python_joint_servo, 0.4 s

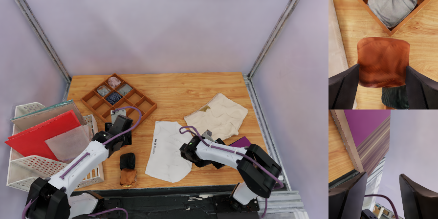R joints 49 94 52 -84 51 43, 172 -292 124, 34 -79 -50, 21 -46 86, 50. L joints -30 75 52 -35 -25 -23, 287 211 121, 61 13 -78, 7 -99 -12, 59. Camera -90 32 979, 52 -4 -85, -4 -100 2
right.servo_j([0.849, 1.647, 0.911, -1.474, 0.890, 0.746])
right.gripper.move(0.050)
left.servo_j([-0.517, 1.315, 0.900, -0.608, -0.439, -0.409])
left.gripper.move(0.059)

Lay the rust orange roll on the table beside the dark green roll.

left.servo_j([-0.625, 1.318, 0.680, -0.236, -0.463, -0.451])
left.gripper.move(0.048)
